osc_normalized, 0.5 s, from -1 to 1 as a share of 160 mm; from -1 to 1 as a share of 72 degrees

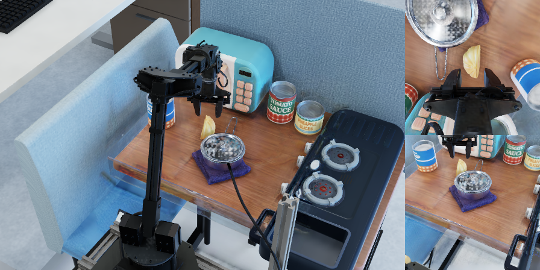R 379 101 73, 2 0 -100, -40 91 -1, 39. Camera -477 -384 900, 64 37 -68, 51 -86 1

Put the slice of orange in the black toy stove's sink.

[0.007, -0.002, -0.254, 0.002, 0.005, -0.004, -0.66]
